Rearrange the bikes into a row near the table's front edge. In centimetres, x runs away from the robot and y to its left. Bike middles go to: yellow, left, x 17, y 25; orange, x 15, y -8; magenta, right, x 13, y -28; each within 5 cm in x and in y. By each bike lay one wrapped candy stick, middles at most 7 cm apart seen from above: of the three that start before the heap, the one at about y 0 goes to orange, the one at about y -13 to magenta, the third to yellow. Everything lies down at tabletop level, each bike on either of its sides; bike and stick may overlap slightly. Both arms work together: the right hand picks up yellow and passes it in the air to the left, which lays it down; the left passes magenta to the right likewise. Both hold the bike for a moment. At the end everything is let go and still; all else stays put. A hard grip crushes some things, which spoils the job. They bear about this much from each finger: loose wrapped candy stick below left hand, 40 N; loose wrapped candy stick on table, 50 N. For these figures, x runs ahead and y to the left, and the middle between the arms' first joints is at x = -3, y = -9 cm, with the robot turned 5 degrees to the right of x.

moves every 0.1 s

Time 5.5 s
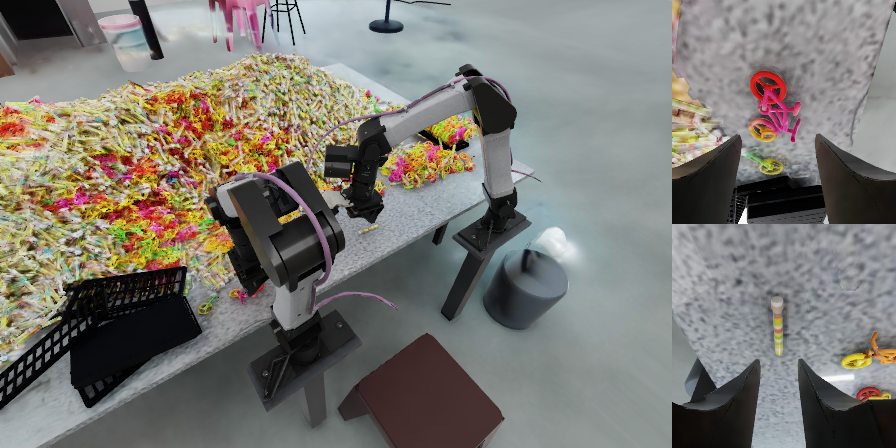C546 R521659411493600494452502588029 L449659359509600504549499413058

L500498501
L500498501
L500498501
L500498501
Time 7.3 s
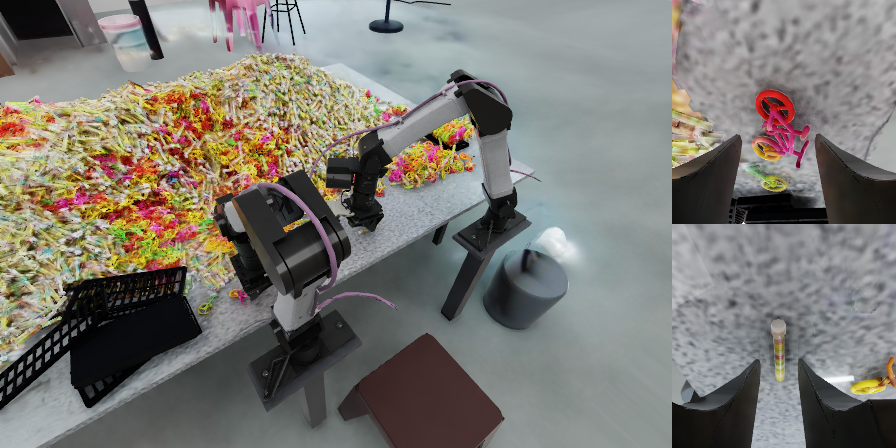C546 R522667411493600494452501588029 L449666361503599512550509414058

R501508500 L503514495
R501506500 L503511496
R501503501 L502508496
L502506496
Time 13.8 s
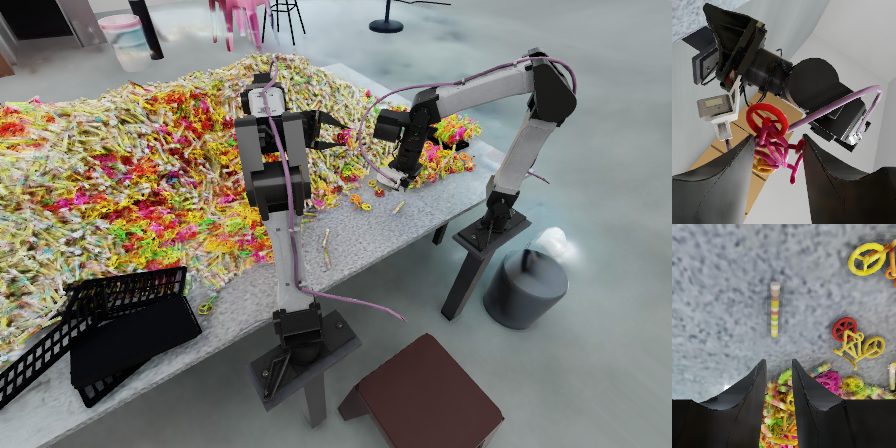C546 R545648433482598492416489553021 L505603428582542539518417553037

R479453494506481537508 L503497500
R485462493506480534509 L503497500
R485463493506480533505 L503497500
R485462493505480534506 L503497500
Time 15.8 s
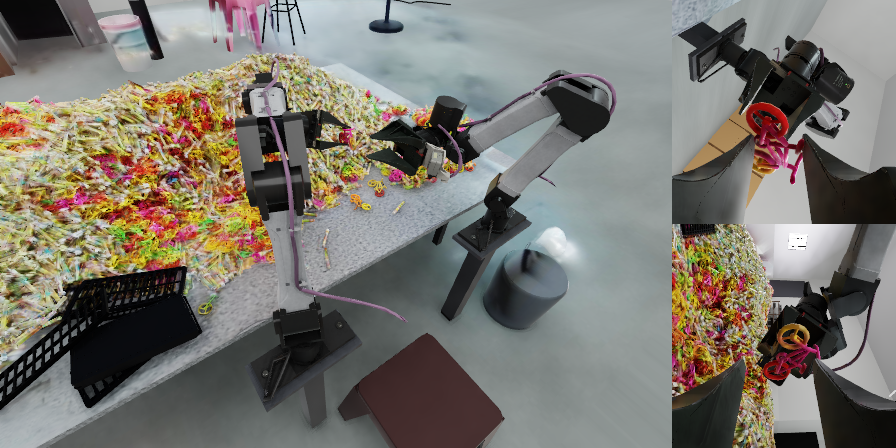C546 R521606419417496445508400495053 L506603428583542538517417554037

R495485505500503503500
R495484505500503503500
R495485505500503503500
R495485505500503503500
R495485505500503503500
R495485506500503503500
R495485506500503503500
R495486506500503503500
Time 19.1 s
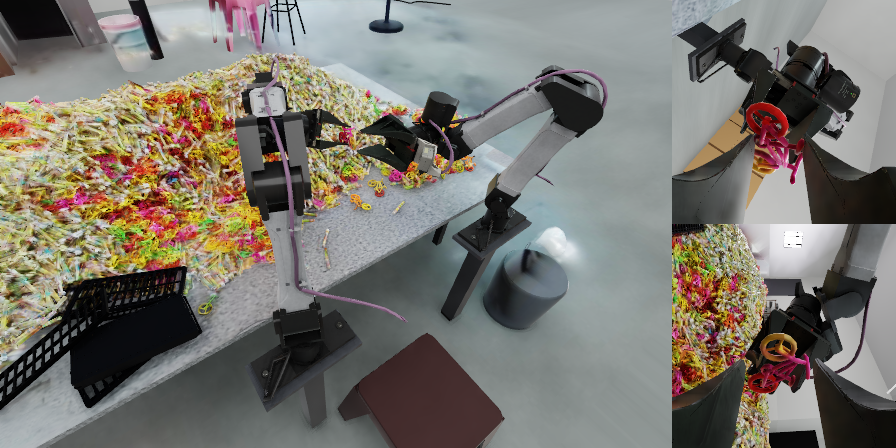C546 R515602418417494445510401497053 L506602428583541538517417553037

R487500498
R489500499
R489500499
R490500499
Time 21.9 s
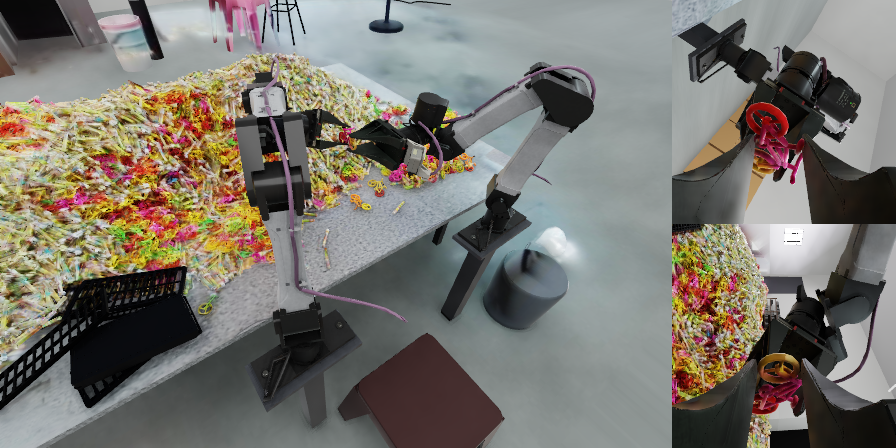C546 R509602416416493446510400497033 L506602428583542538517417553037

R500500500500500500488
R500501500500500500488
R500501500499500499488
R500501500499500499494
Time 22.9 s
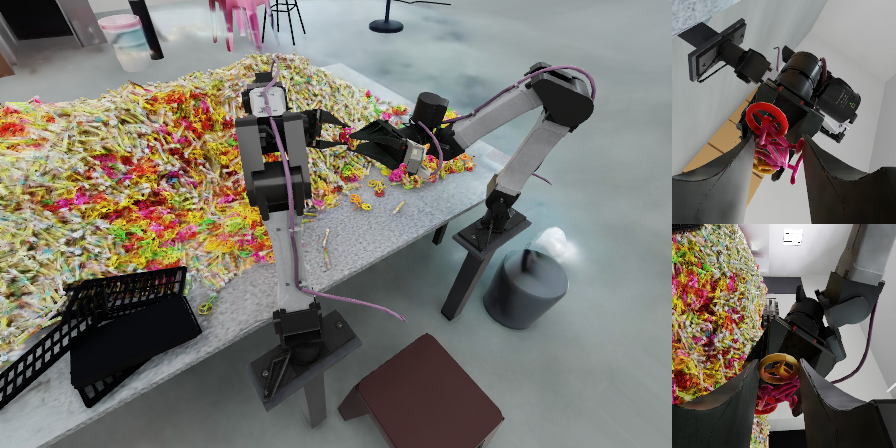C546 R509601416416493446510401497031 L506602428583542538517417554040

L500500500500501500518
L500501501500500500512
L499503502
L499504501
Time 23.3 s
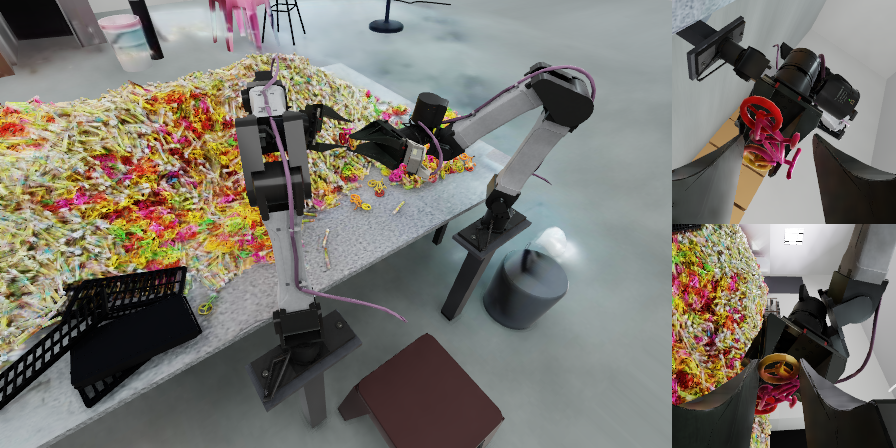C546 R509602416416494446509400497031 L506601428583541538517417553054

L499504501
L499504501
L499504502
R507500503 L491503498
R513501506 L484502494
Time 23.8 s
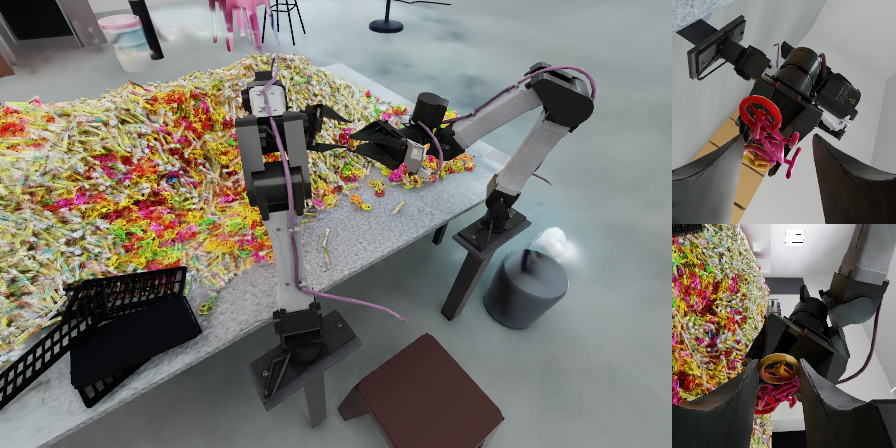C546 R509602416416494445509400498031 L506601427583542537517417554054

R525510509499503493500 L466501481500496500500
R536522511498507485500 L450501472502492501500
R541528508498510478500 L443501461504486502500
R539529506500512477500 L447499451506482503500
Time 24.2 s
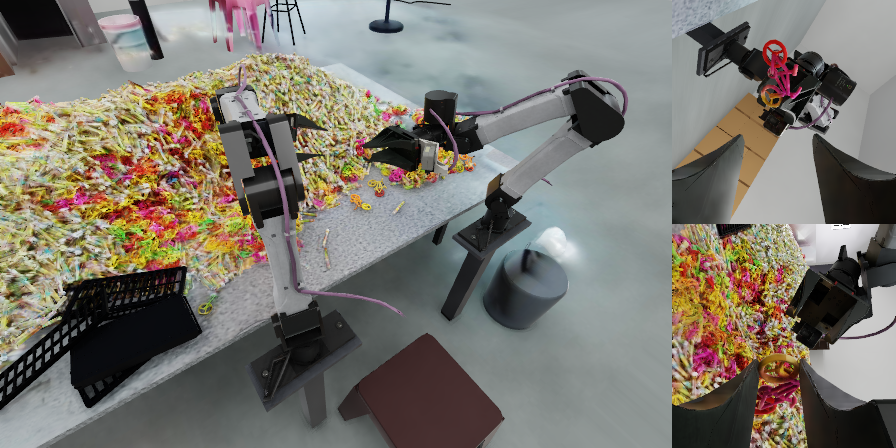C546 R518609417414509450487401506031 L492603420580542543511419558054

R536530509502515476500 L463497456505485503500
R533531512504516475500 L475497468504489502500
R530527514507515475500 L488502483501495500500
R527522515510513475500 L497506490
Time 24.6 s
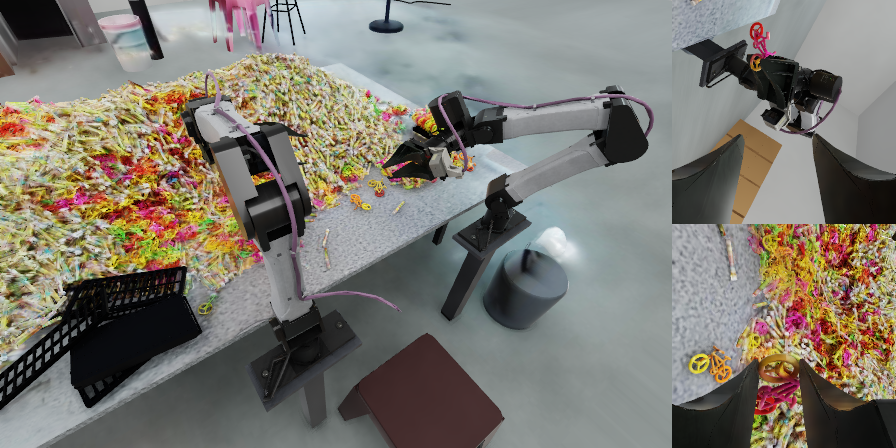C546 R533625418419545464447417515031 L481600409571541557506416554054

R527523513512511474500 L499505493
R527525513514509472500 L500504494
R527527514516507471500 L500504494
R526529514516506470500 L499504494
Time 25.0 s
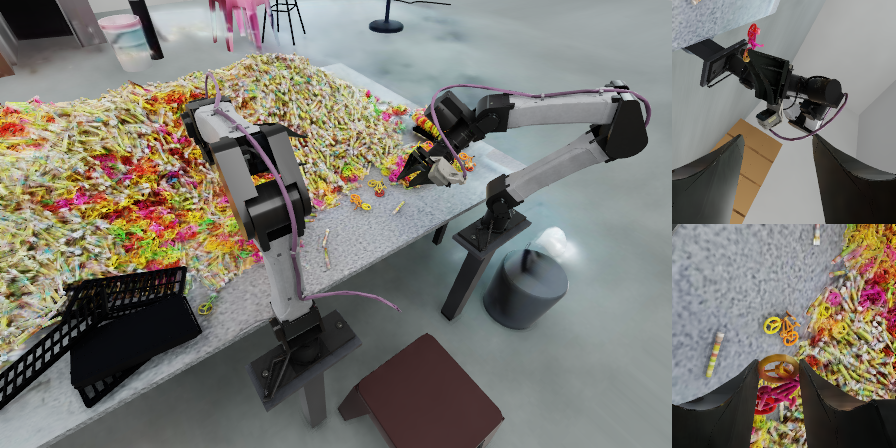C546 R543633419436572474424437515031 L481601409572541556506416554054

R527533514517505469500 L499504494
R529535514517504468500 L499503495
R526542513514505474500 L499503495
R521549512512505481500 L499503495
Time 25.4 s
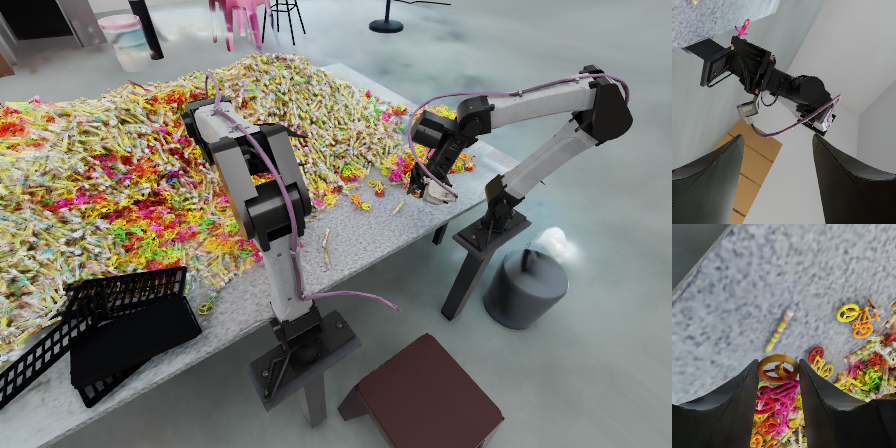C546 R553648422468594489405469510031 L481601409572541556506416554054

R517555508507504488500 L499504495
R518558504503502492500 L499503495
R514543501501501495500 L500503495
R512530498500500496500 L500502496
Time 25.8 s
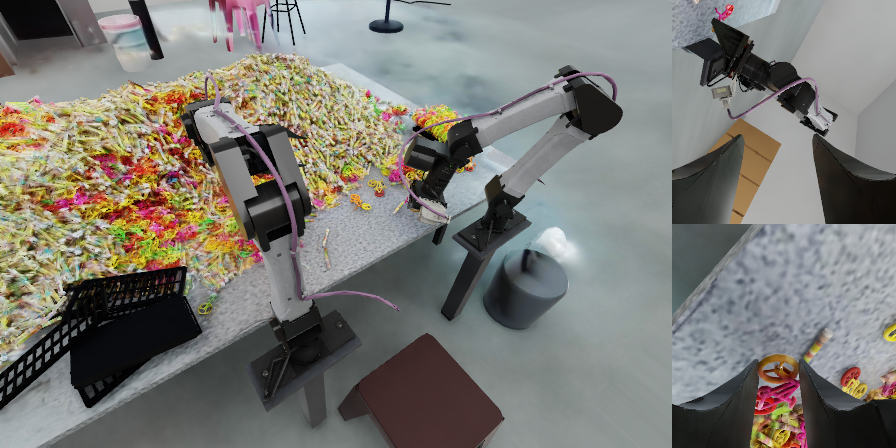C546 R556662423475597495404475511031 L481601409572541556505416554054

R507521498 L500502496
R507518498 L500501496
R508515497 L500501496
R508513497 L500501496
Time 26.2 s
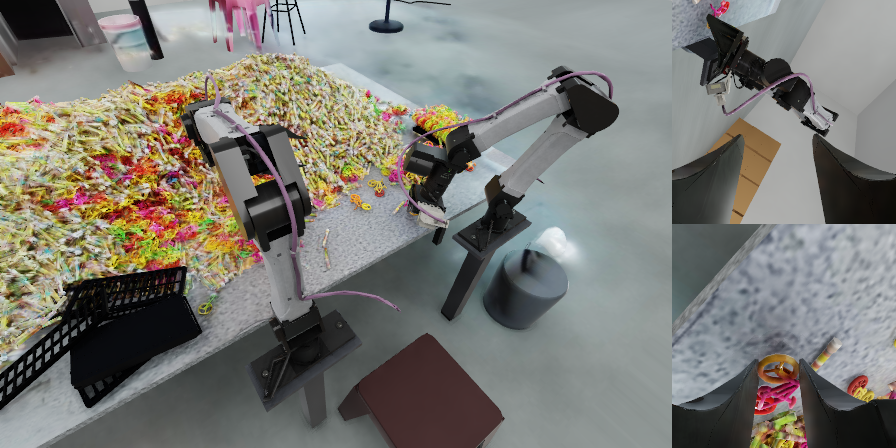C546 R556665424475597496404476511031 L481601409572541556505416554054

R506510497 L500501496
R507510497 L500501496
R506509497498499498525 L500501497
R506509497498499498525 L500500498
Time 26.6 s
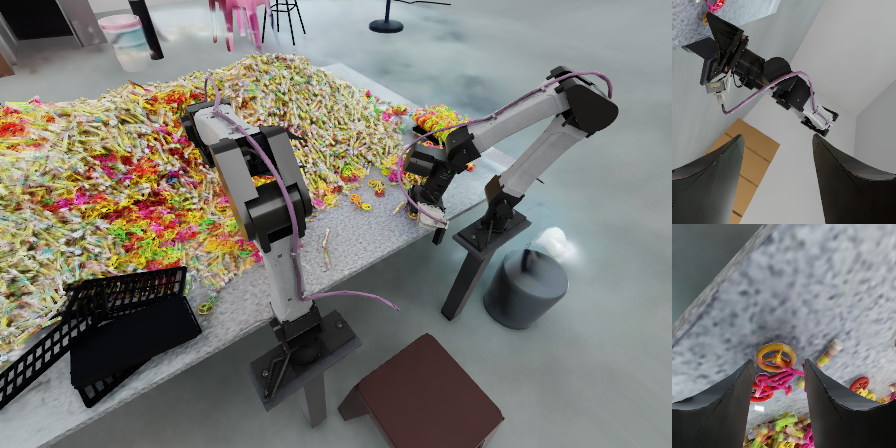C546 R556666424475597496404476511047 L481602408572541557505416555054

R506509497498499498516
R506508497
R506508497
R505506497
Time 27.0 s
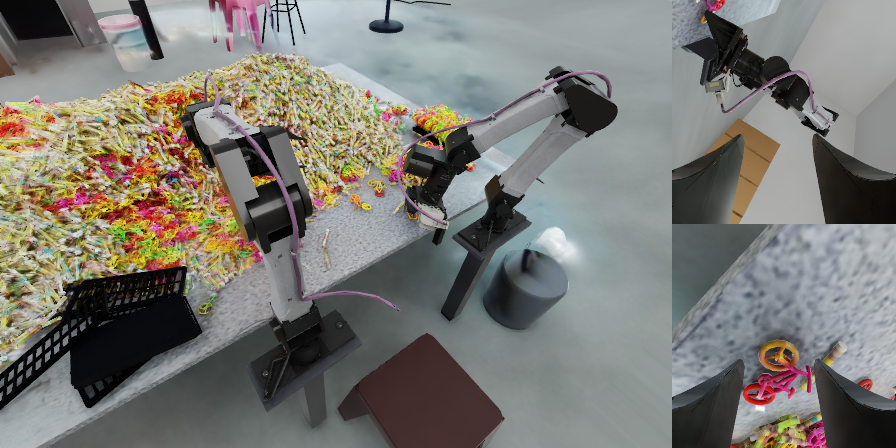C546 R557667424476597496403477511055 L481601408572541557505416555054

R504506497
R504506497
R504500497
R503494498
R501478498
R494460499
R478446509499501504500
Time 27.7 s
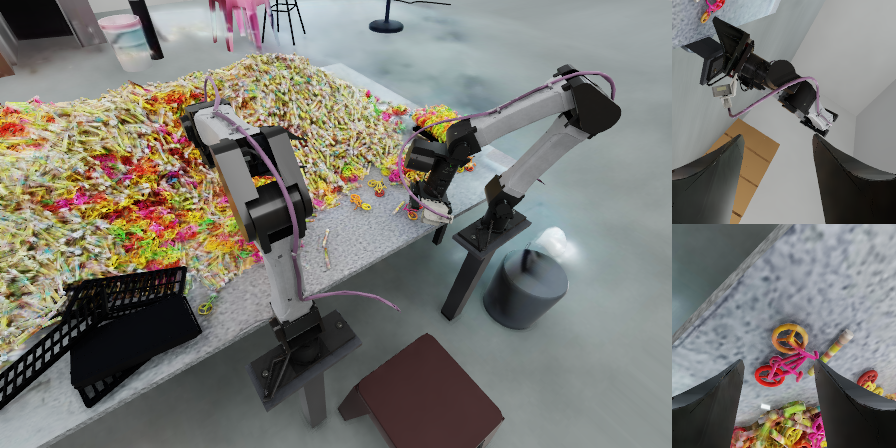C546 R559660423482598495402482511055 L481601408572541557504417555054

R470443517499503502500
R458464534498506496500
R451488547497508490500
R450506553496509486500
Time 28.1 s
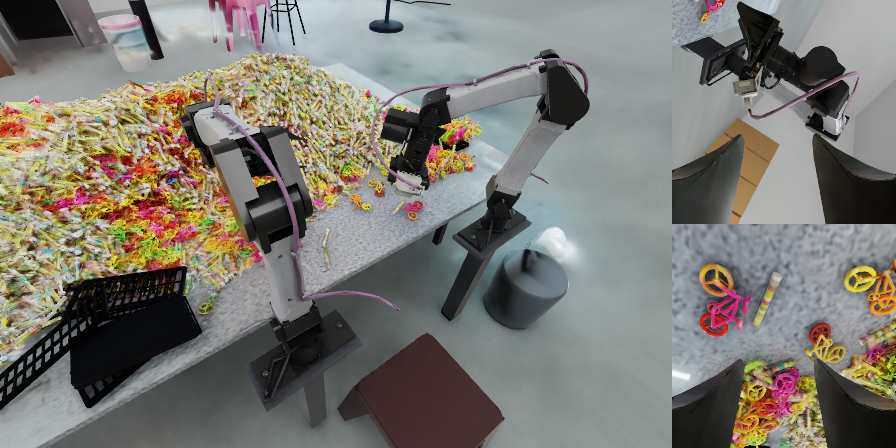C546 R544649435488599495403490522055 L481601408572541557504417555054

R453510553496508486500
R465517539497505492500
R478525526499503496500
R493523511
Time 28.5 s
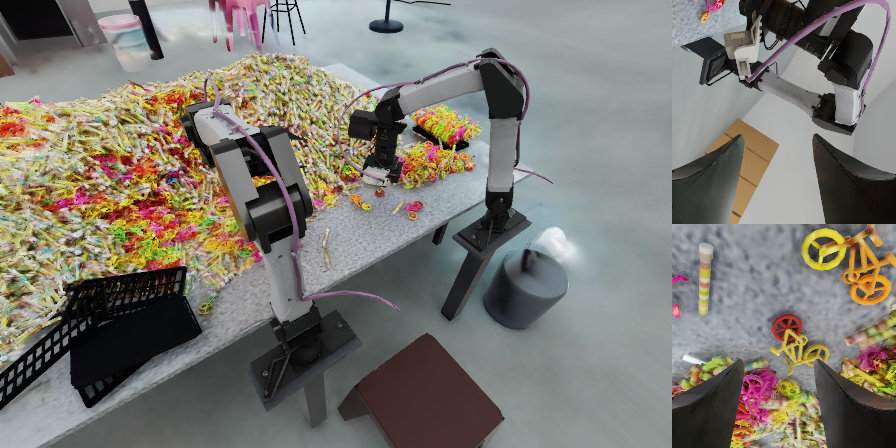C546 R534656446500600492404502529055 L481601408572541557504417555054

R495517507
R498508506
R501506504
R503506504
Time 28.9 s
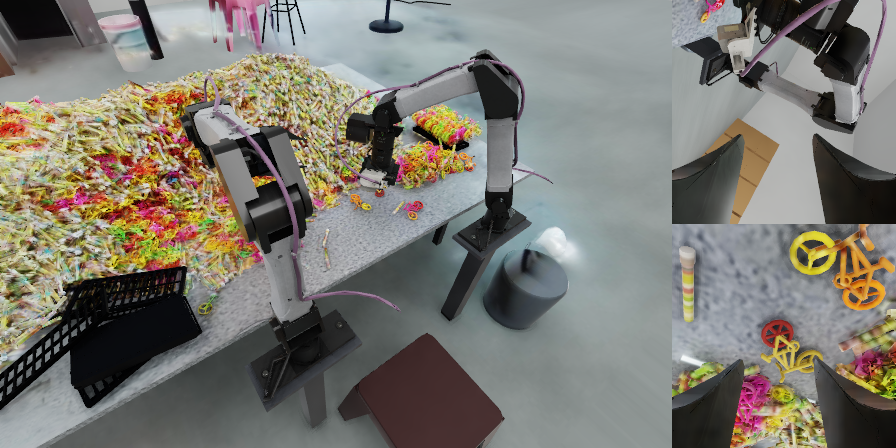C546 R533658447499600493404501529055 L481601408572541557504417555054

R503506504
R503506503
R503506503
R503506503
R503506503
R503506503
R503506503
R503505501
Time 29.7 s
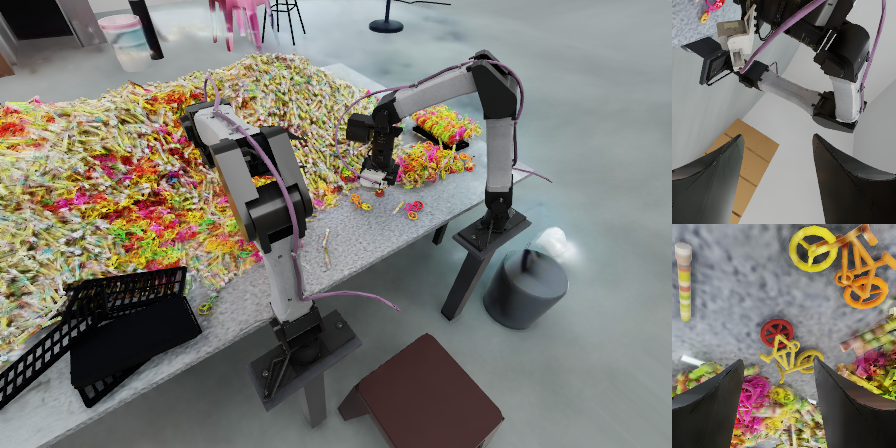C546 R533658448499600493404501530055 L481601408572541557504417555054

R502503500
R502502499
R501502499
R501502499
hold
R501502499
R501502499
R501501499
R501501500
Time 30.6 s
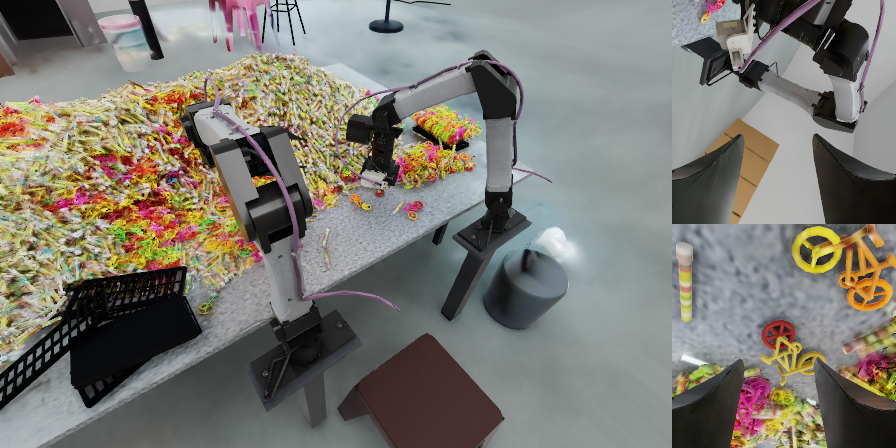C546 R533659448500600493404502529055 L481601408571541557504417555054

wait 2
R501505501
R502509502500501501500
R503514502
R503515501
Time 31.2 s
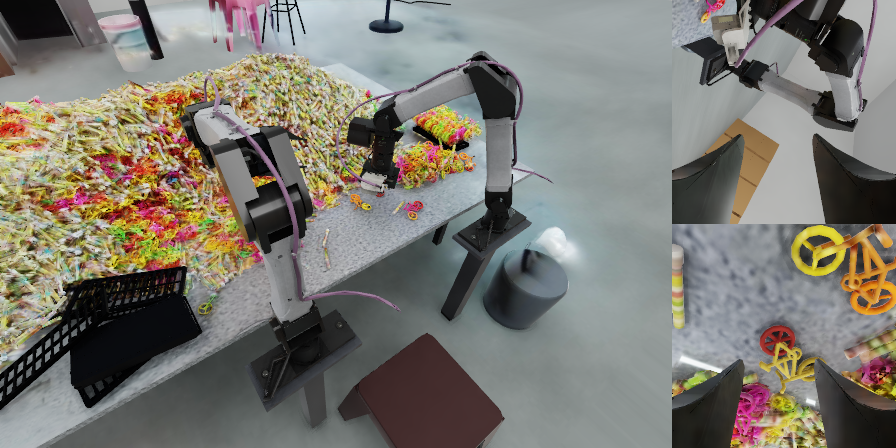C546 R534662449498600493404500530055 L481601408571541557504417555054

R502514500
R501511500499501499500
R501509500
R500506500
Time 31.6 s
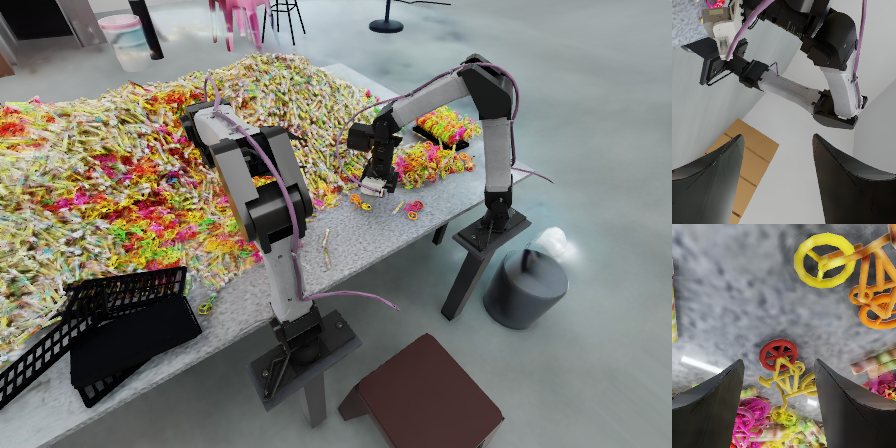C546 R534666449499600493405501530055 L481601408571541557504417555054

R501506499
R501507499
R501509499
R501506499
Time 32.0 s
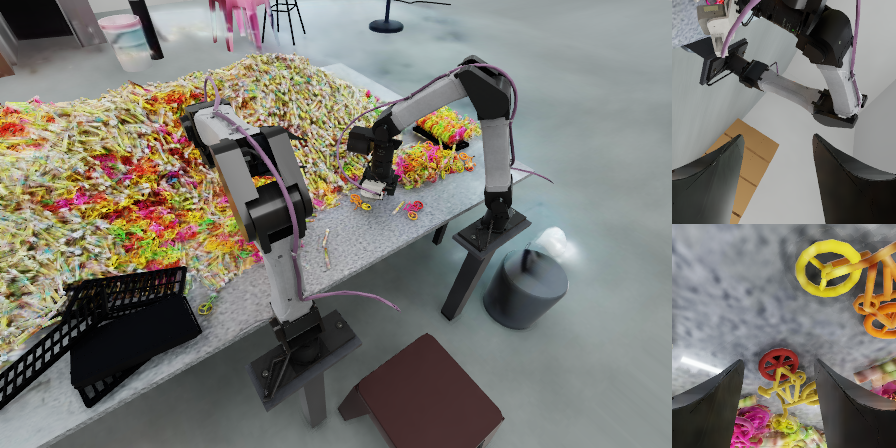C546 R534669449499600493405501530055 L481601408571541557504417555054

R501503499
hold
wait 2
R500501499500501500494
R500501499500501500494
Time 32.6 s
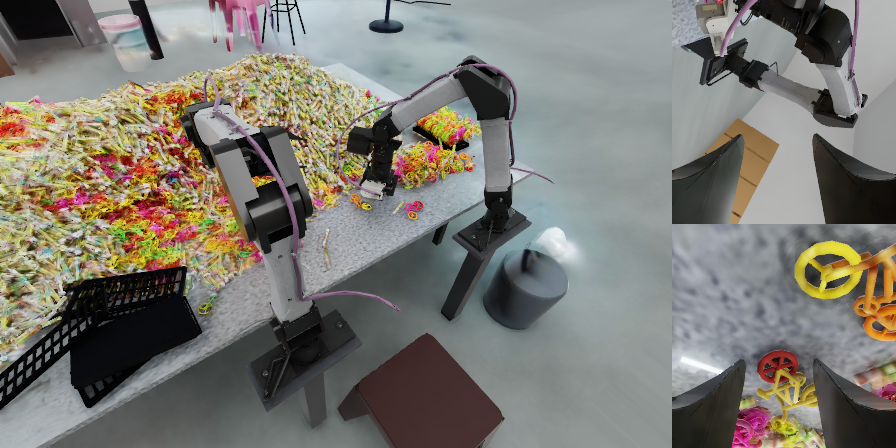C546 R534669449499600493405501530051 L481601408571541557504417555054

R501501499500501500488
R502501499499501499488
R502501499499501499488
R502501498499501499488
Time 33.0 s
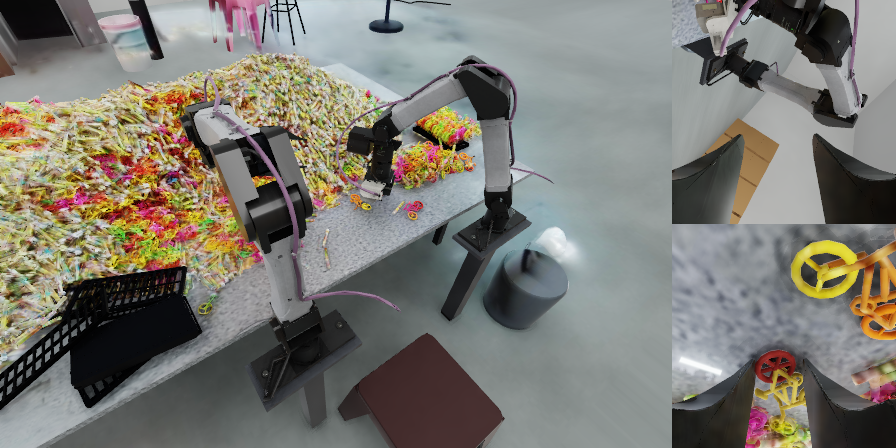C546 R533669449498600493405500530034 L481601408571541557504417555054

R502501498499501499488
R503501498499501499488
R503501498499501499488
R503501498499501499494
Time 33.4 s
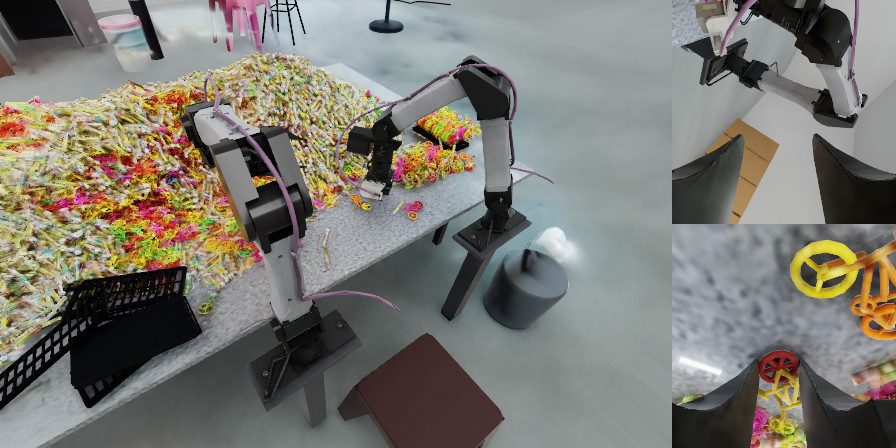C546 R533669449498600493405500530030 L481601408571541557504417555054

R503501498499501499494
R503501498499501499494
R503501498499501499504
R503501498
R502501498
R501501499
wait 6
R501492499 L501500500502500501500
R501483499 L502500500
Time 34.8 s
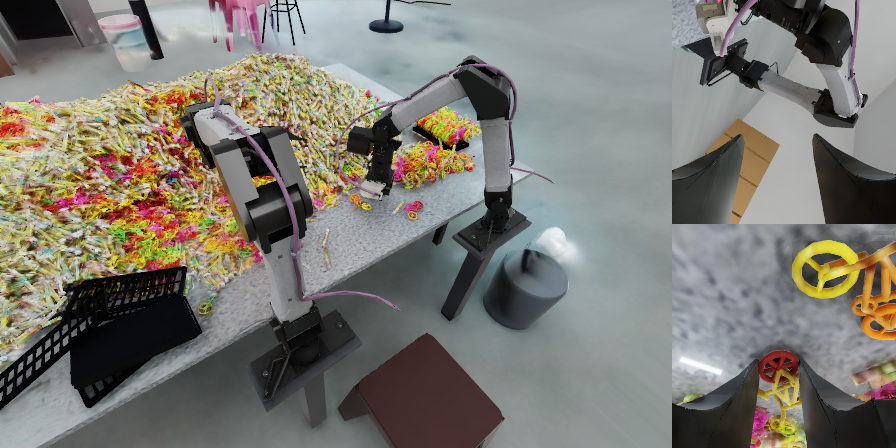C546 R535669449500600493405502530030 L481602408571541557505416555054

R500459498499501502500 L505499500506499501500
R492435499500502506500 L509497500509498501500
R479422494499505522500 L515495498511497500500
R470421487497509536500 L519492497512497498500
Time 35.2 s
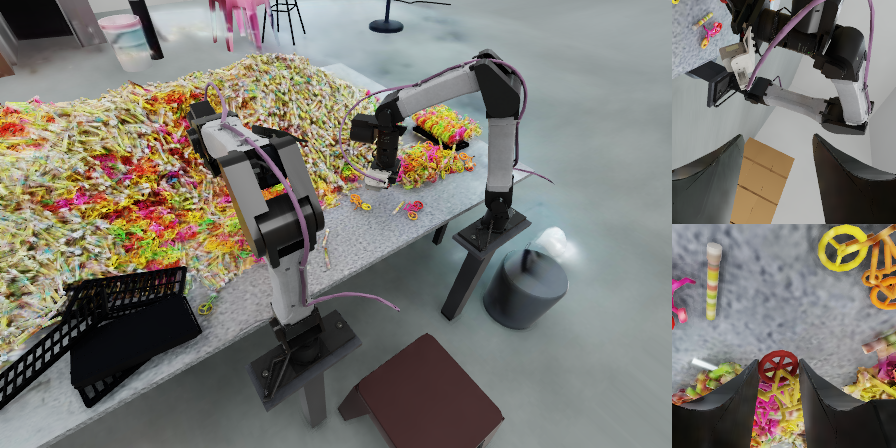C546 R536655446497599489405500533030 L482602408566536566509409541054

R476431477493511541500 L523491497512498495500
R483443469489512539500 L524492496511499493500
R487450464485511537500 L524494495510501491500
R488450462483511537500 L524495495509502490500
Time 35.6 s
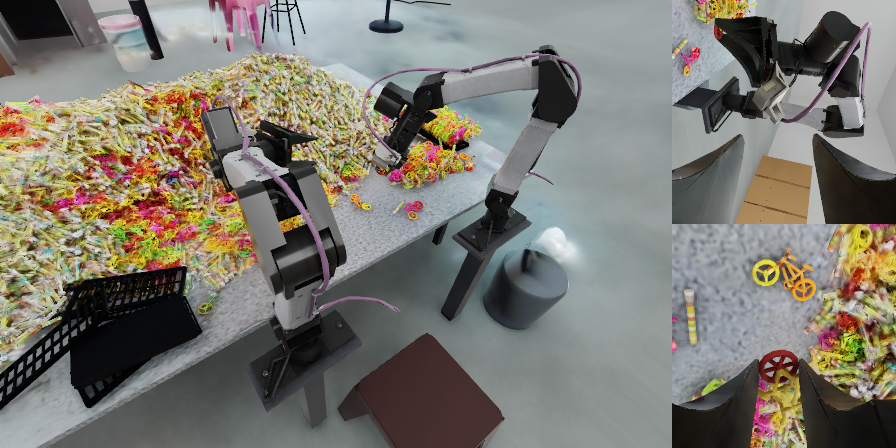C546 R531639439454588486418465545030 L488599408564520574511402517054

R489447460481508537500 L524496496508503489500
R490444458480505537500 L523496495507504489500
R490443456478500536500 L522497496507506489500
R492443454477496534500 L521498497507507489500
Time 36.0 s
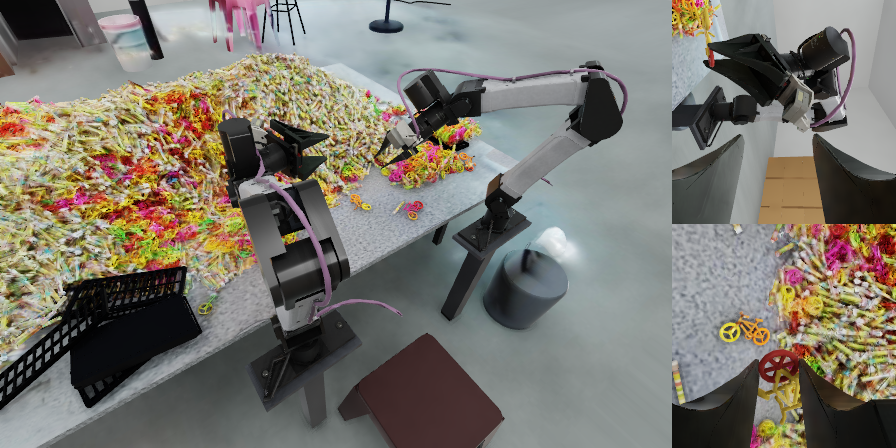C546 R527623430421558479442442557030 L494595407567501574509401493054

R494444452477492533500 L525500502504507489500
R496445450477489532500 L527506508499507488500
R498446448476485530500 L524508513496504490500
R500448448476483528500 L518506517494501492500
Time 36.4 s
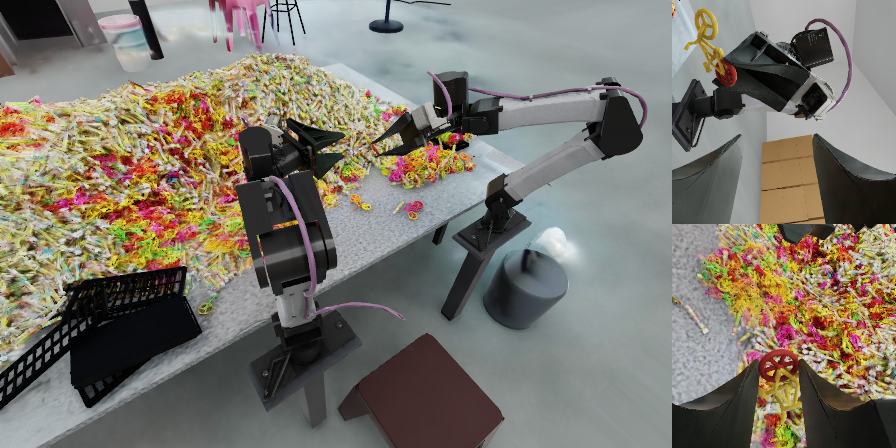C546 R522605419408515464464431563030 L503595407574491567502401485054

R502453450477481525500 L510505516495498495500
R503457452478481521500 L506503515497497497500
R503470463481484513500 L503502512499497498500
R501482473484487506500 L501502511
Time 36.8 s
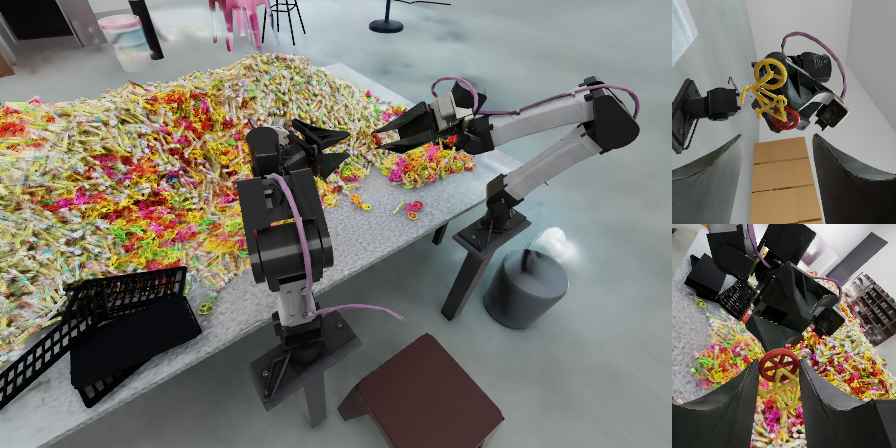C546 R522592406416482448472432568030 L505595408573491567499401487054

R501490484489492502500 L500502510
R502492489493495500500 L501502509
R503491492496498501500 L501502508
R503489493498498502500 L501502508
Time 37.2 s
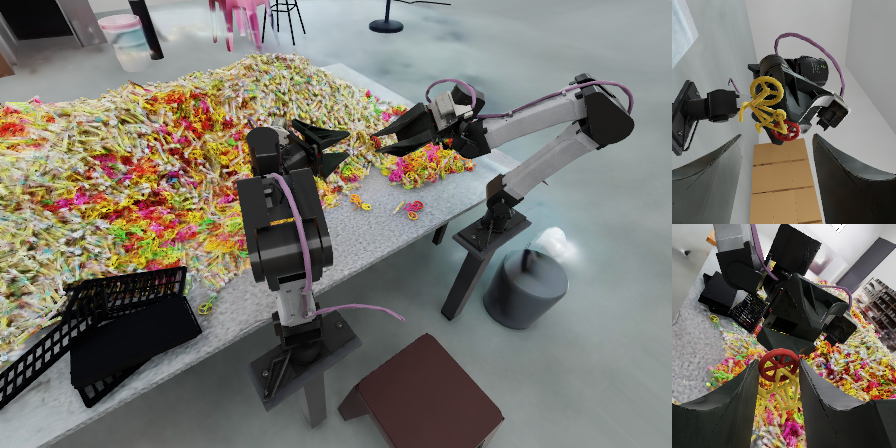C546 R521592405418480446468438571030 L505595409573491568499401488054

R503489494499499503500 L501502508
R503488495499499503500 L501502508
R503488495500499503500 L501502508
R503488495500499504500 L501502508
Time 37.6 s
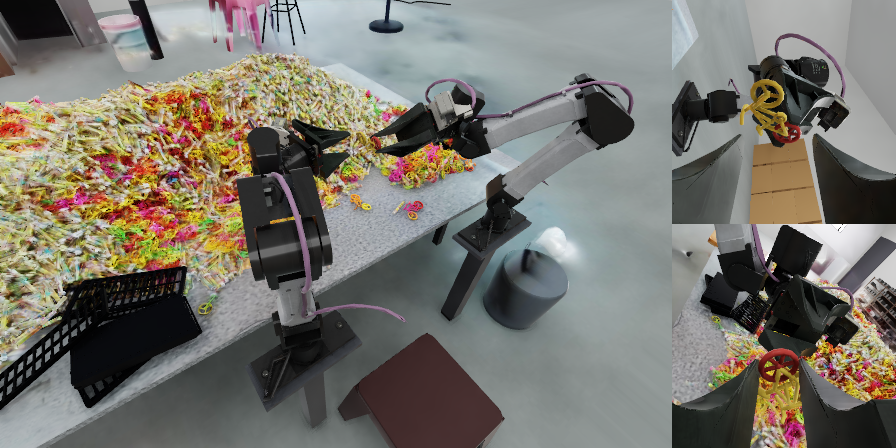C546 R521592404419480446467438572030 L505595409573491568499401488054

R503488495500500504500 L500501507
R503488495500500504500 L500498504
R503488495500500504500 L500497502
R503488496500500504500 L500496502
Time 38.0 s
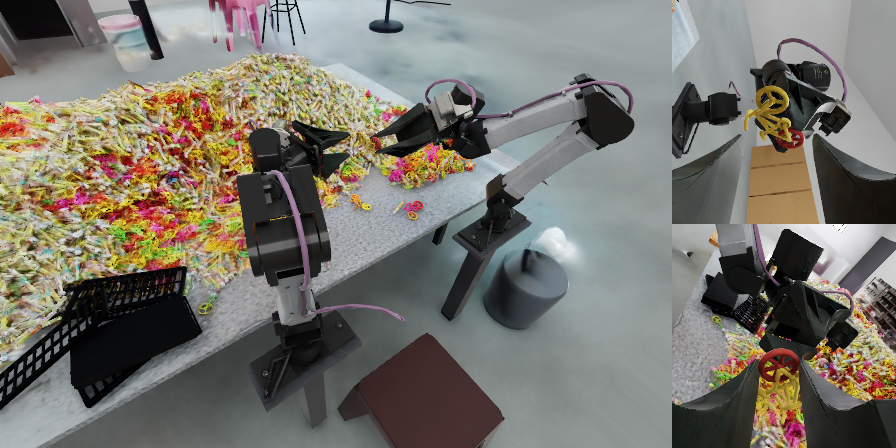C546 R521593404419480445467439572030 L505597410572491569498401489054

R503488496500500504500 L500496502
R503487496500500504500 L500496501
R503487496500500504500 L500496501
R503487496500500504500 L501497501
R503487496500500504500 L501496501
R503487496500500504500 L500497501
R503488497500500504500 L500496501
R501489499500501503500 L500496501
R500492500 L500497501
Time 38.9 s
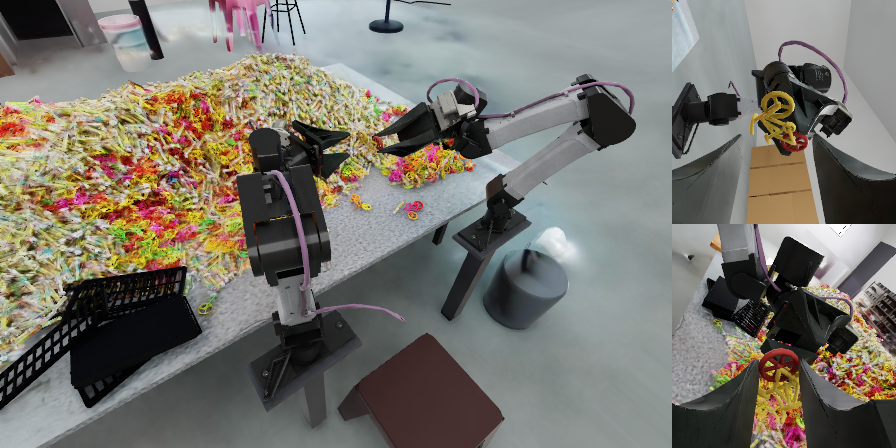C546 R522591403420479444467438571030 L505596410572491569498401489054

R500492501 L500497501
R500493501 L500497501
R499494501 L500497501
R499494501 L500497501
R499494501 L500497501
R499494501 L503496503502499500500
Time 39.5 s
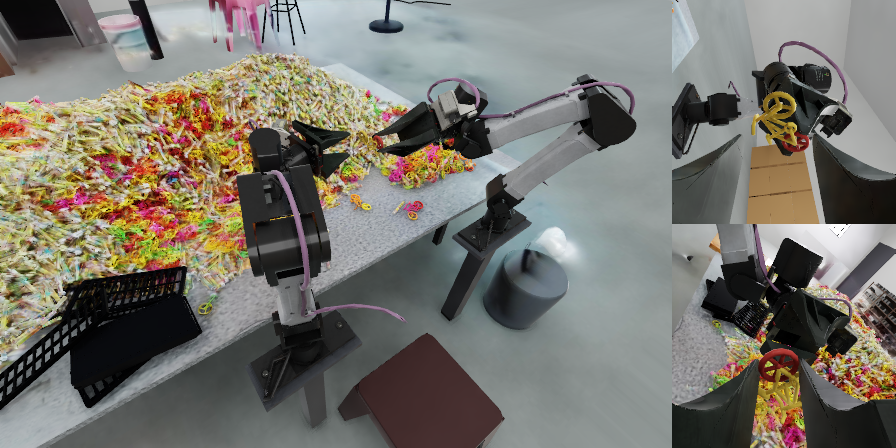C546 R522591403420479445467438571030 L505596411572491569498401489054

R499494501 L505496504503498499500
R499494501 L511496507505496497500
R499494501 L514498510505494495500
R500494501 L512502510502493494500
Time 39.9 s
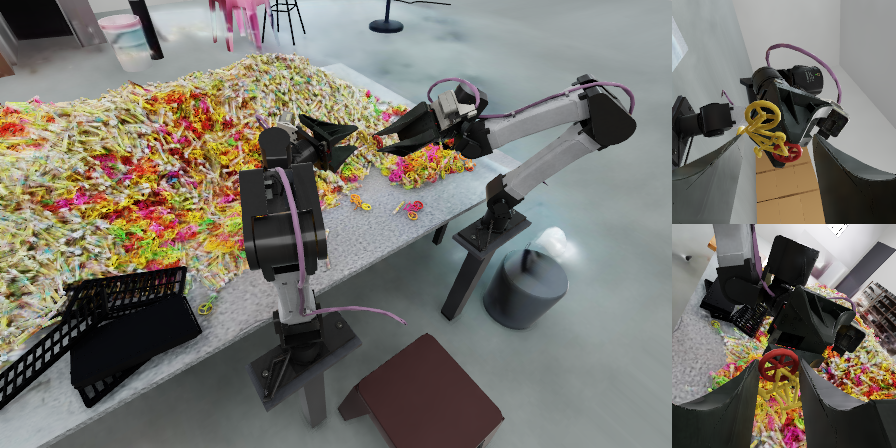C546 R522591403419478445468438572030 L509593412571484568498402479054

R500495501 L508507510498494495500
R500495501 L505509509496495496500
R500496500 L505509508497496498500
R499496500 L506508506497497499500
